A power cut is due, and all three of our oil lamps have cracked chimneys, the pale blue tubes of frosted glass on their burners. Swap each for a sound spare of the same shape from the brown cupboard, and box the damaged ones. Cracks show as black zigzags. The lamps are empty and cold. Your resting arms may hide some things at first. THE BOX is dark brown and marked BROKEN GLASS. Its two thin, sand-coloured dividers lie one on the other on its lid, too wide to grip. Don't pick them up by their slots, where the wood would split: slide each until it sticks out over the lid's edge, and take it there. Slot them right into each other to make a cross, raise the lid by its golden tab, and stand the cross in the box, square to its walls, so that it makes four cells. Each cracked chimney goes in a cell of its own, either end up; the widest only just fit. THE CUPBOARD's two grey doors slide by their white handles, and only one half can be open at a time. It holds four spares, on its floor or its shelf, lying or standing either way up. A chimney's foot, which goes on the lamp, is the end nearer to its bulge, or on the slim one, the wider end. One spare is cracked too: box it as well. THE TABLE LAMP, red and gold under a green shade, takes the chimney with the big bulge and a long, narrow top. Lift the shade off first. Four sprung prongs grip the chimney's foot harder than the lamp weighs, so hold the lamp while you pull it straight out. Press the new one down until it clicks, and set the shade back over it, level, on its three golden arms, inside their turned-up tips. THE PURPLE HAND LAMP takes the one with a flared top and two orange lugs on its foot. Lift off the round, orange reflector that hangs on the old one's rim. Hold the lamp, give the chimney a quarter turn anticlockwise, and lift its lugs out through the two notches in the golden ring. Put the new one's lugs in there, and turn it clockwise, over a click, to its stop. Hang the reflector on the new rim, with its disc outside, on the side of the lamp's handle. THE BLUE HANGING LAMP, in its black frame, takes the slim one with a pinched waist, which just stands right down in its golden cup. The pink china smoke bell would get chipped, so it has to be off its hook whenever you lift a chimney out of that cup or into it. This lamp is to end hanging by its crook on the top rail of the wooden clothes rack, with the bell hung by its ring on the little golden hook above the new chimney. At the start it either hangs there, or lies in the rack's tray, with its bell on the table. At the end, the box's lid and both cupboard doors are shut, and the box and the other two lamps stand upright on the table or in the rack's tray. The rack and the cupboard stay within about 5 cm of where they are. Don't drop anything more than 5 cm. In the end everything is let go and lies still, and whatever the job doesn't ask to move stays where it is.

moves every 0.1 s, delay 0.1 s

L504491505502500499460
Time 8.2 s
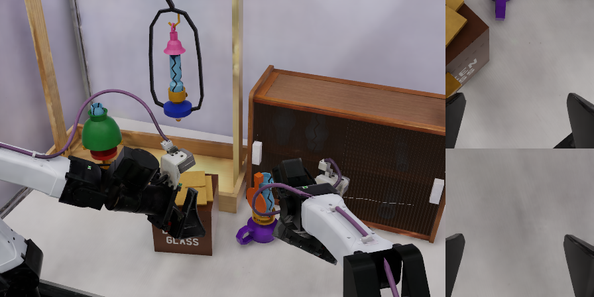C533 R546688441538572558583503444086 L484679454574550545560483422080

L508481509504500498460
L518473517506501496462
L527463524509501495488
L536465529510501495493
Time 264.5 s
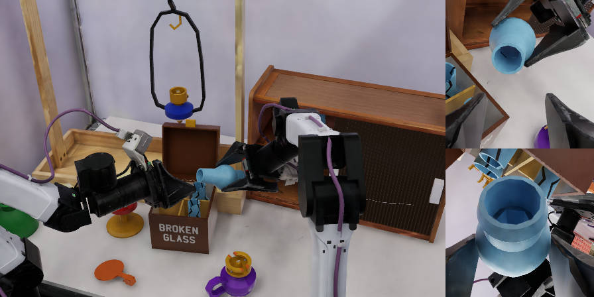C533 R499673482435571527519549415059 L481666470582499558554466423049

R497495493501498502490 L501502501
R498493495
R498493497
R499496498
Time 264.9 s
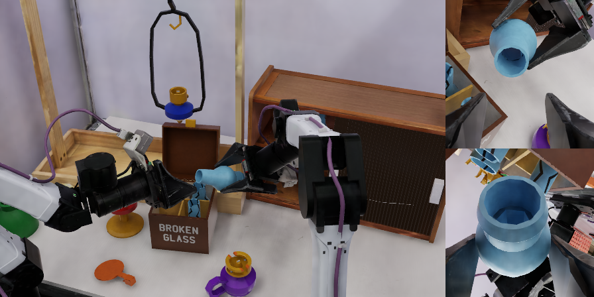C533 R498671480433570527519550415059 L481666470582500557554465423049

hold
R501503500
R500504500
R500503501
R500504500
R501503501
R501503501
R501503501
R500503500
R500503500
R500503501
R501503501
R501503501
R500503501
R500503501
R500503501 L503497501501499500500
R501502501 L505495503501498500500
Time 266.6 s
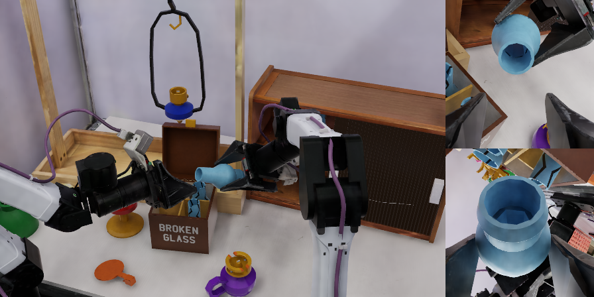C533 R498671480433570526519550416059 L481667470582500557554465423049

L510494507
L514492511
L518487513502499498500
L518484513503499497500
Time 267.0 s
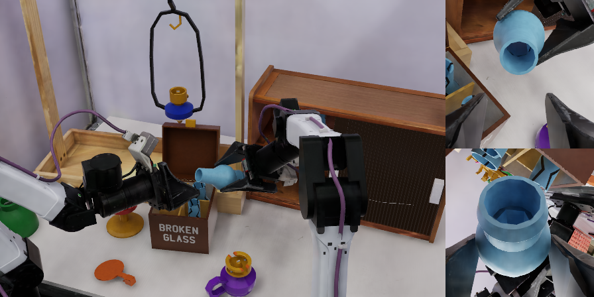C533 R498671480433570526519550415059 L485669473581503558556466424049

L514483510503500497500
L513483509503500497500
L512484507503500497500
L513485507503501497500
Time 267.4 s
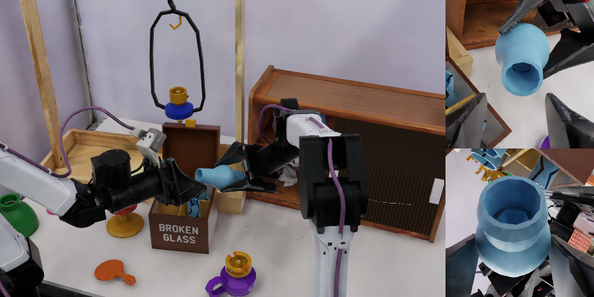C533 R498671480433570526519550415059 L487668475580503559557466425049

L511487505503501497500
L511486505503501497500
L512485505503501497500
L513485506503501497500
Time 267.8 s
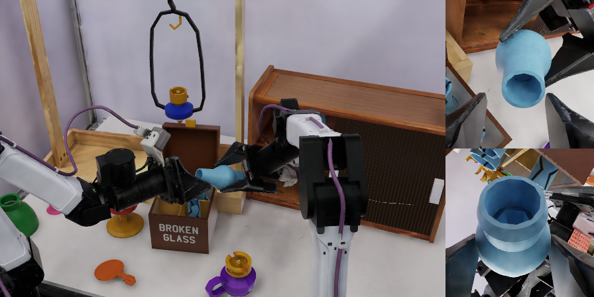C533 R498672480434570526519549415059 L489669477580502559557466425049

L511485505503501498500
L508486503503501498500
L506486501503501498500
L505488501503501498500
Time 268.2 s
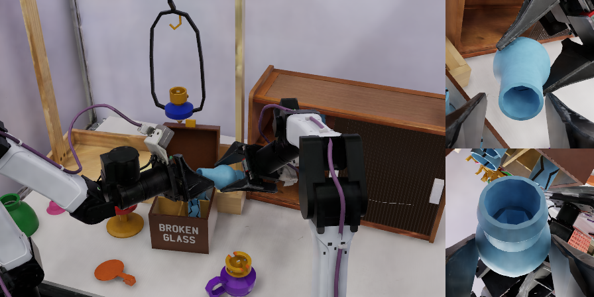C533 R498671480434570526519550415059 L490668477580502560557466425049

L505488501503501498500
L505488501502501498500
L505489501502501499462
L503493500502501499462
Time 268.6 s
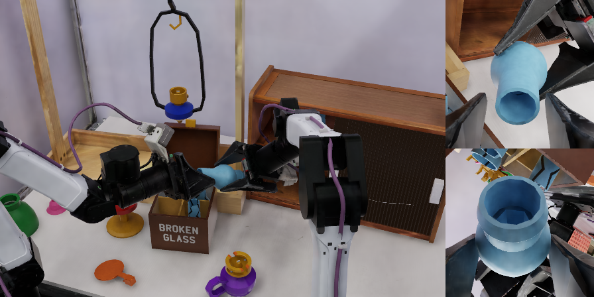C533 R498671480434570526519550415059 L491665478580499559556466424036

L501499500501501500473
L501500499501501501479
L501500499501501501479
L501500499500501500479
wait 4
R500501499500500500525
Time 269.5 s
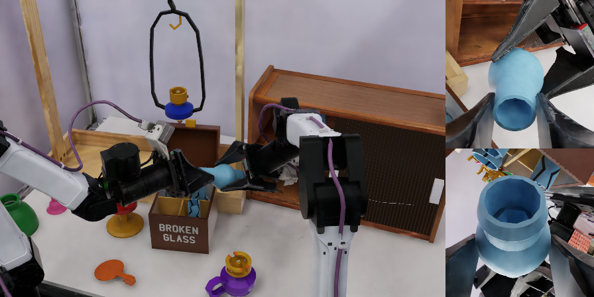C533 R498671480434570526519550416060 L491665478581499559555466424033

R500501499500500500525
R499501499500500500521
R500501499 L499498501
L498497502
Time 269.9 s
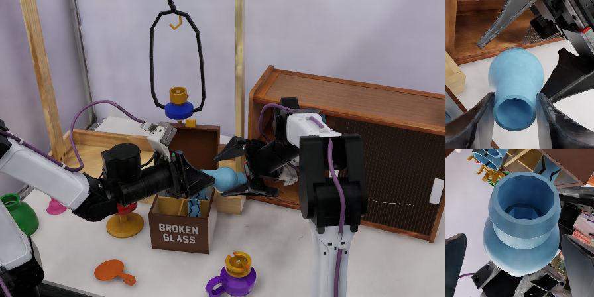C533 R498671480434570527519550416082 L492666477582500557554467423033

L498496502
L498497502
L498497502
L498497501
L499497501
L499497501
R504497497 L499497500
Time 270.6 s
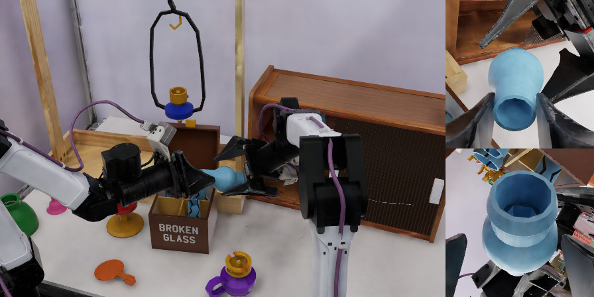C533 R498671481434570527519550416082 L492666478581500558555467423033

R508492496 L500497499
R515485493 L500497499
R520477490 L500497499
R524469489 L499497500
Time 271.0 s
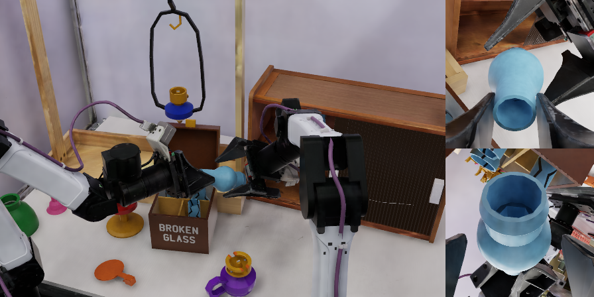C533 R501672480434571525519548414082 L492666478581500559555466424033

R524461488 L500497500
R520466490505499495492 L491493506501499506490
R516475492507500489492 L482489512501499513490
R516485496508501482494 L471486516500498520490
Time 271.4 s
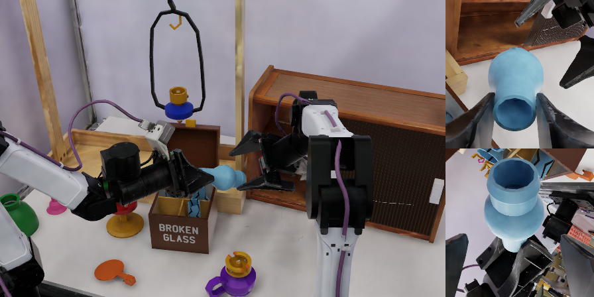C533 R508665478438573528520550416075 L488661480580502561558468425033

R519491502510503476500 L464488517499499526490
R522493507512503473500 L462503509496501532490
R522494508513503471500 L460521503492502538490
R521494509513503470500 L458532498488503540490
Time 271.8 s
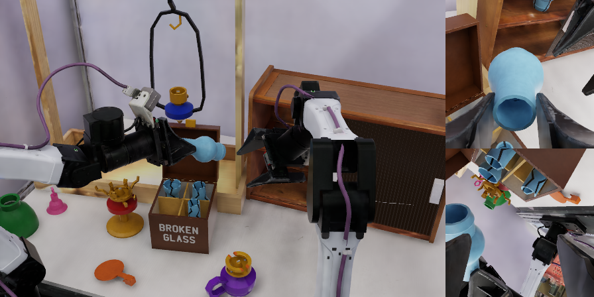C533 R513665479456582536529551419075 L477650486575514564566479428033

R522493511514503470500 L455533494486504540490
R523491513515503470500 L452527493484504539490
R524490515516503470500 L451521491484504537490
R525488517517504469500 L451516491482504535490
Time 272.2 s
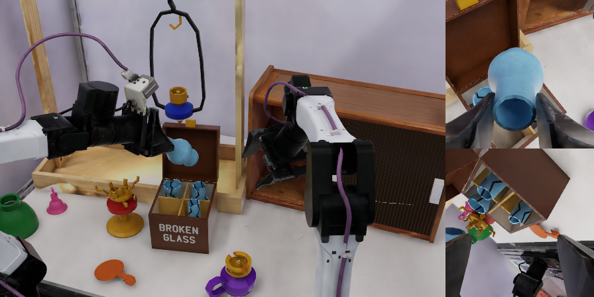C533 R518667481478587544540549423075 L465648488567540563571491431033

R526488517517504469500 L452518492481503535490
R527488517517505469500 L453522496478503535490
R528490515516506469500 L454523498476503534490
R529493514515506468500 L456523502474504532490
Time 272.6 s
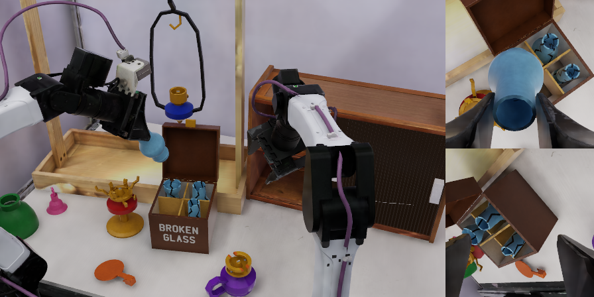C533 R522666484498584554550548428075 L454646491554560559575498434033

R530493513515506468500 L458524505474505530490
R531491514515507468500 L463528503474507527490
R532488514516507468500 L467531500474509524490
R531485515516507468500 L475533494477510519490
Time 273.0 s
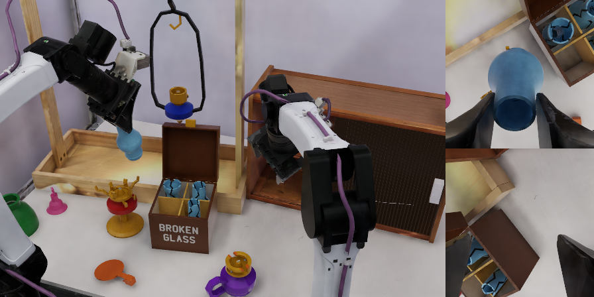C533 R529669487523575562561538430075 L443649499536581546575504434033

R530484514517507468500 L481531490480510514490
R529483515517507469500 L487532486484508509490
R529482514517507469500 L492531486488507506490
R528480516518508469500 L495532488490506505490
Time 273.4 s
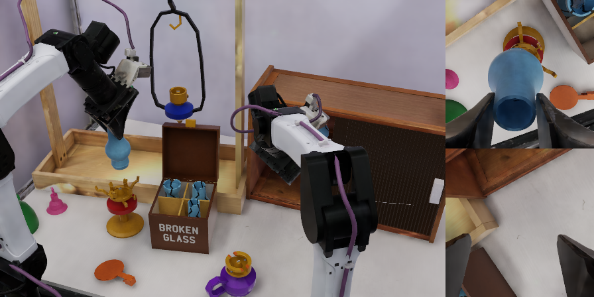C533 R535671489542560568568528433075 L440654499531587537573503432033

R527479516518508469500 L497535488491505504490
R526478517518508469500 L498525490493505503490
R525477517519508469500 L499516492495504501490
R524477518519508469500 L499509492496504501490
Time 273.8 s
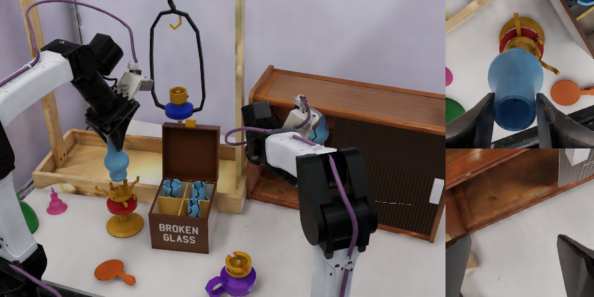C533 R540672493555541572573518434075 L440660498530589534572502431033

R522479517518508470500 L498509491496504501490
R516480514514508478500 L497510490495504502490
R515483511512508481500 L497511490494504502490
R513484507511507483500 L497510490494503502490
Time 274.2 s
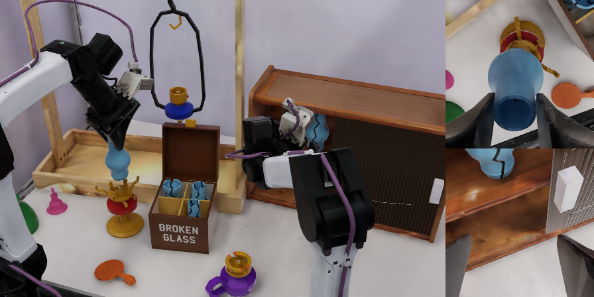C533 R546669498565516575574509434075 L440660498531589534571502430033

R514488504510507484500 L497508492495502502490
R513493503508506486500 L497506493496501502490
R513492502508506487500 L497504495497501502490
R514490500508506487500 L498503497
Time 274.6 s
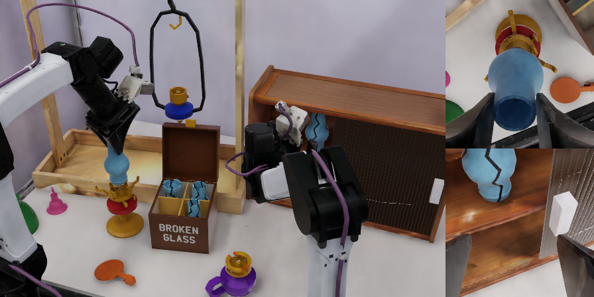C533 R548668499567502575574503433075 L440661496531590531570501428033

R514491498508506487500 L499502499
R511492498506506490500
R510494497505505493500
R508494497503505496500
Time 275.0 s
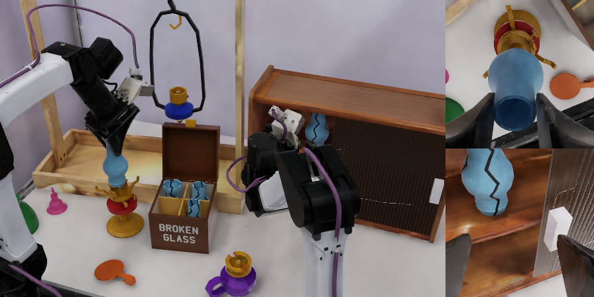C533 R549666499567491573574500432075 L439662496530590530569501428033

R507498497502504498500
R506503498500504499500
R506505499499504500500
R505507499498503500500
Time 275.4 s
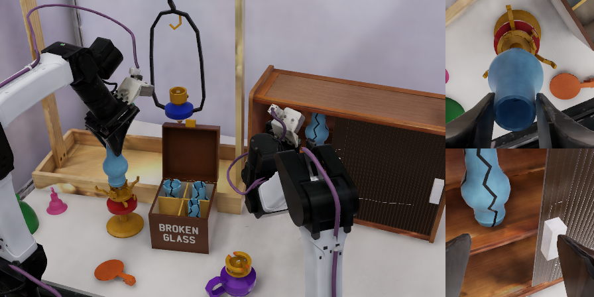C533 R550664499569489572572500431075 L439662496530590530569501428033

R504505499
R502502500
hold
hold
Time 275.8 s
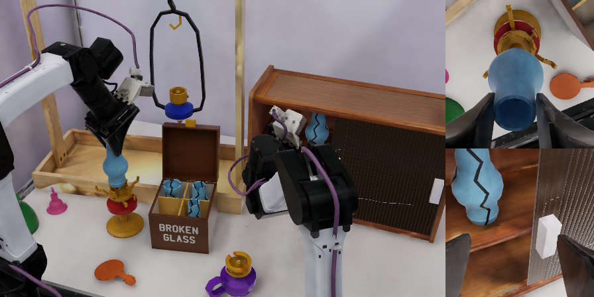C533 R551666499570490571571500430075 L439662496530591530569500428033

hold
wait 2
L500500501501499498490
L500501502502499497490
L500502502502499496490
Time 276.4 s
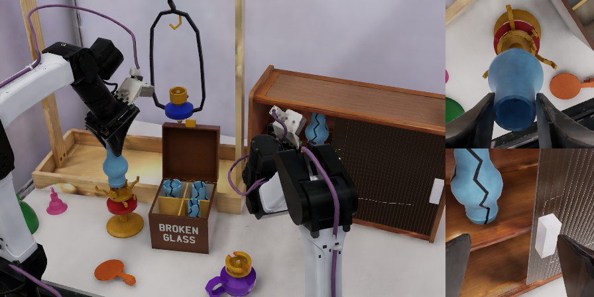C533 R551666499570490571571499430075 L439664496529591529570500429033

L502499503504500495490
L504494502505500495490
L504492501505501495490
L504491501504501496490
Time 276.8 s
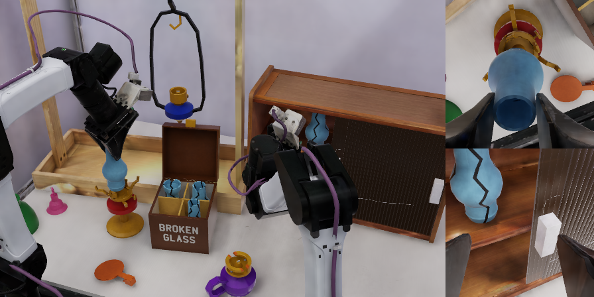C533 R551666499570490571571498430075 L439665497530591530570499429033

L504491500504501496490
L503491500503501496490
L502492500503500497490
L502494500
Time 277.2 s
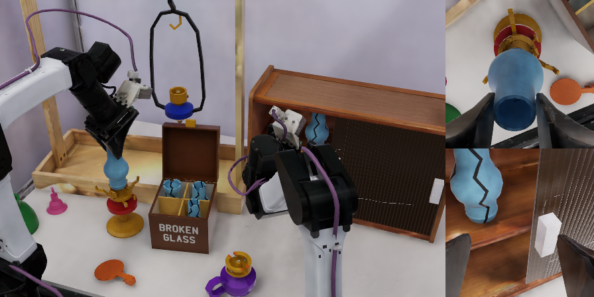C533 R551666499570490571571498430075 L439663496533589531570499429033

L501498500
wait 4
L500503500
L501505499
L501507499
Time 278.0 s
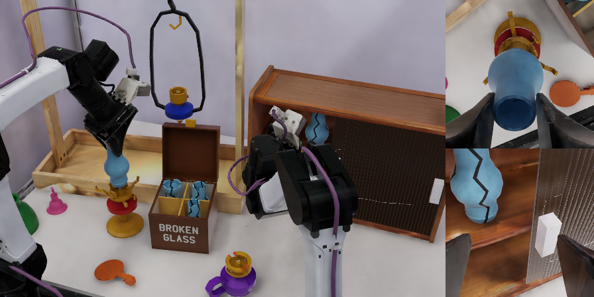C533 R551666499570490571571499430075 L439663497534588532570500429033

L500509499
L500508500
L500507501
L501506501
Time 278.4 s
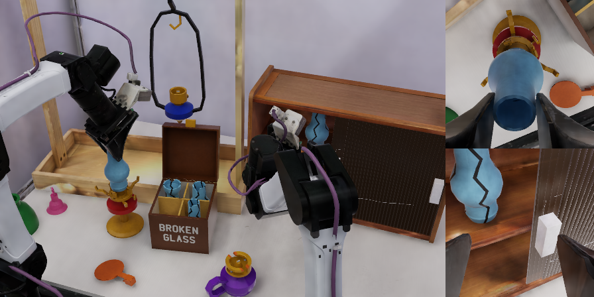C533 R551666499570490571571499430075 L439666496533589531570499429033

L500506501
L500507500
L500507500
L500507500
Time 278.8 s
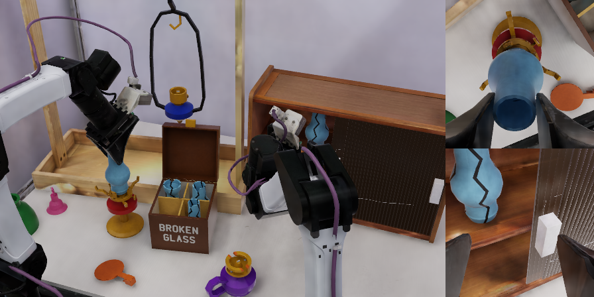C533 R551666499570490571571499430075 L439668496534589532570499429033

L499508499
L498510498499500501490
L498513497497500502490
L498513497496500503490
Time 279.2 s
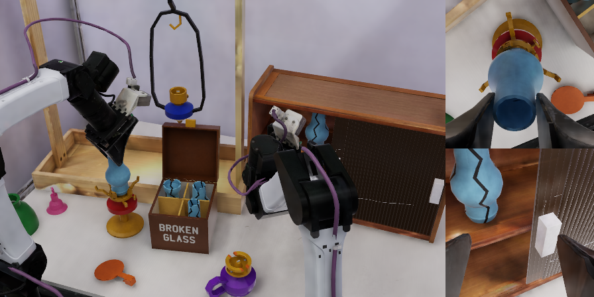C533 R551666499570490571571499430075 L439669496534588533570500429033

L497515496495500503490
L495517494494499504490
L495516494494499504490
L495515494494499504490
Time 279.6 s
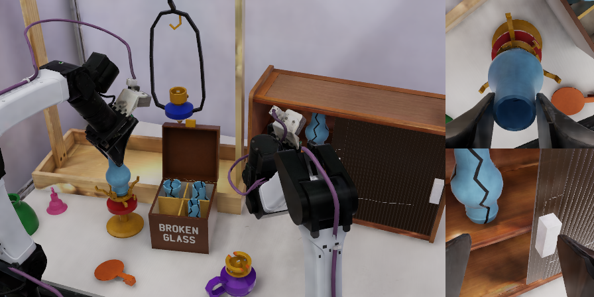C533 R551666499570490571571499430075 L439669496535588533570500428033

L495514494494499504490
L495513494494499504490
L496512495495499504490
L496510495495499504490
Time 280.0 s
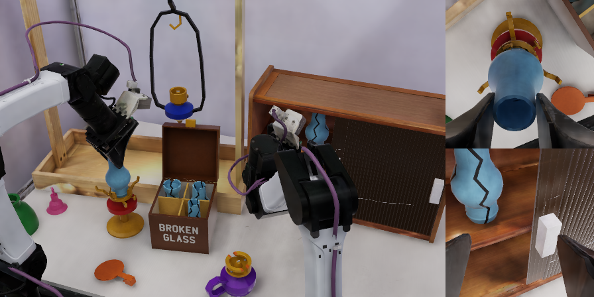C533 R551666499570490571571499430075 L439670496534588533570499429033

L496510495495500504490
L495510495495499504490
L495510495495499504490
L495510495495499504490
L495510495495499504490
L495510495495499504490
L497507496496500503490
L499505497497500501490
L500503498499500501490
L501500500500500500490
L501500499500500500533
L500500500500500500533
L500500500500500500529
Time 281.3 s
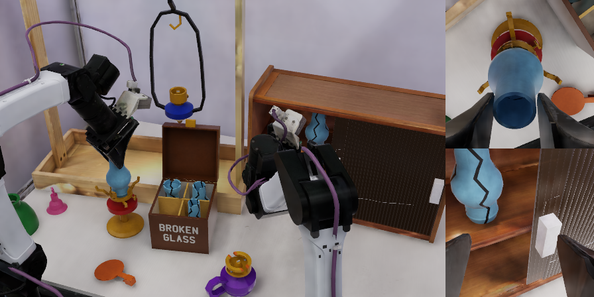C533 R551666499570490571571499430075 L439670496534588533570499429064

hold
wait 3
L497491498
L494481495
L491470492
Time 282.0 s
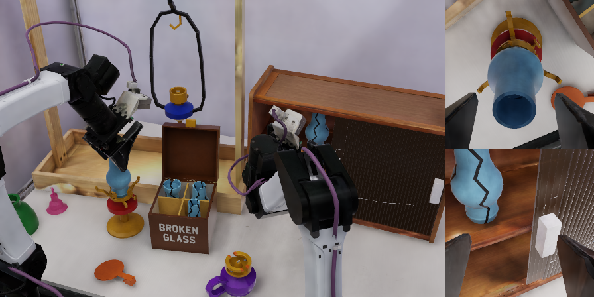C533 R551666499570490571571499430075 L439670495533589531570499429065

L490458491
L484457491502499498500
L478462489501498498500
L467477489501495497509
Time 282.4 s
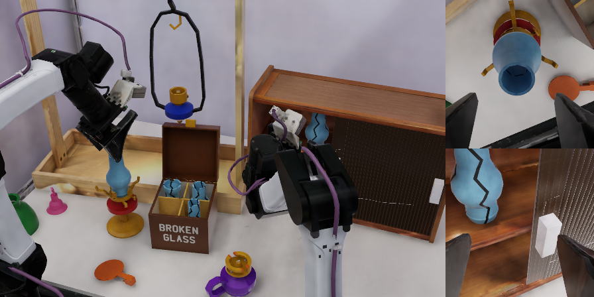C533 R551666499570490571571499430075 L434660494533589533573498432066

L459487491503492495509
L459493492504492494507
L460501491505492493500
L464504493507493492500
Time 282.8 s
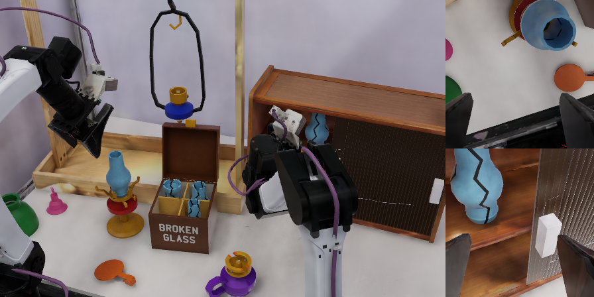C533 R551666499570490571571499430075 L419660491532587538582495443073

L463508495509493492500
L476502500510497493500
L477502504513498494500
L476504506515498494500
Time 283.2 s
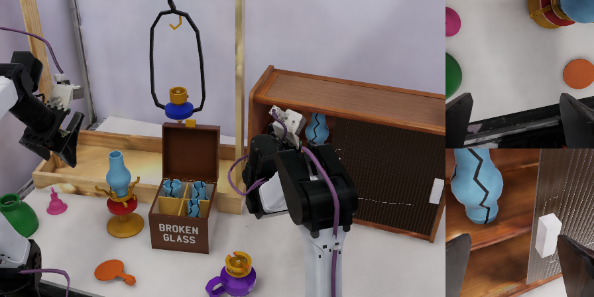C533 R551666499570490571571499430075 L409663489532584544588492452073

L469511505516496494500
L464512506518494496500
L467511510521496498500
L467512512521497499500
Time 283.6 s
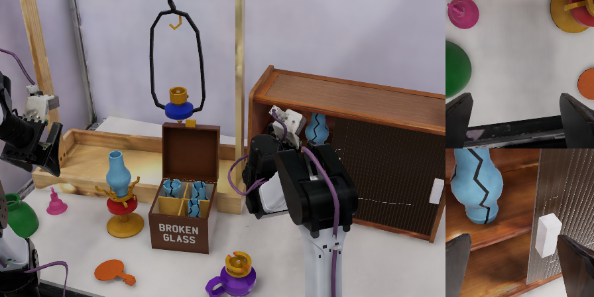C533 R551666499570490571571499430075 L396672487529577557593490465073

L477504513518500501500
L476505513518500502500
L475506513519499503500
L469513510519497503500
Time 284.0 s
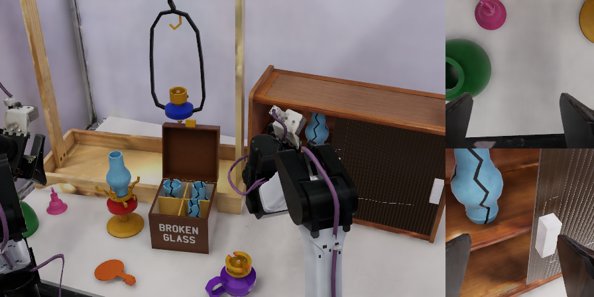C533 R551666499570490571571499430075 L387678487525571566596492472073

L473507509517498504500
L475507510517499505500
L476507509516499505500
L476510507515498504500
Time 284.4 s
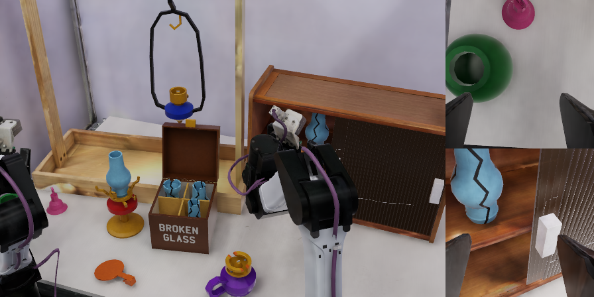C533 R551666499570490571571499430075 L380684487520565573598494479073

L476508506514498505500
L485499509512502505500
L489498508511503505500
L491498507510502504500
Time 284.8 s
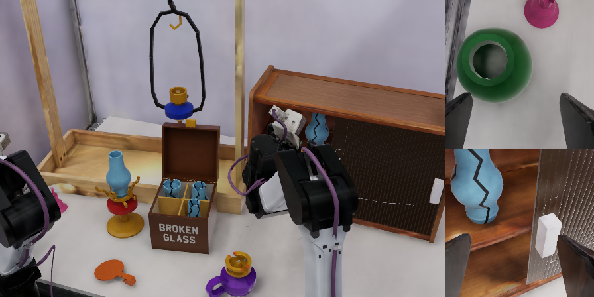C533 R551666499570490571571499430075 L374688486515560578599496484073

L491502504509501503500
L492503504508501502500
L493500505508502503500
L493499505507502503500
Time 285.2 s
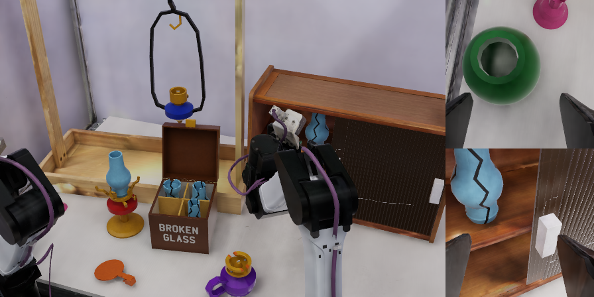C533 R551666499570490571571499430075 L372691485513557581599496487073

L494500504507502503500
L493500504507502503500
L495499504506502503500
L497496505506503503500
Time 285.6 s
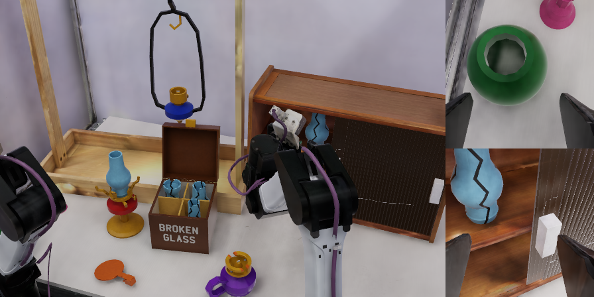C533 R551666499570490571571499430075 L370693485511556582599496489073

L498493505505503503500
L499493505505503503500
L499494504504503503500
L499494504504503503500
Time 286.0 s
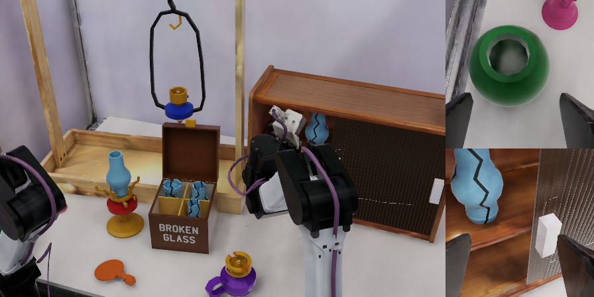C533 R551666499570490571571499430075 L370693485511555583599497489073

L500495503504503502500
L500496503503502502500
L500497502
hold
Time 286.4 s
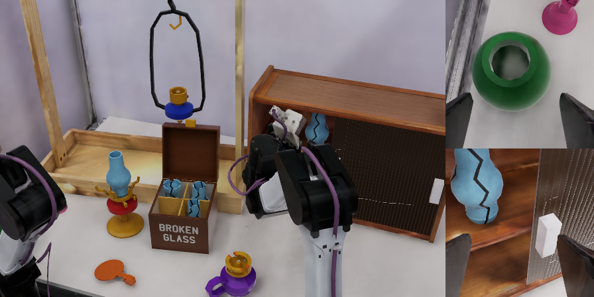C533 R551666499570490571571499430075 L369692486512552584599499486073

hold
hold
hold
hold
hold
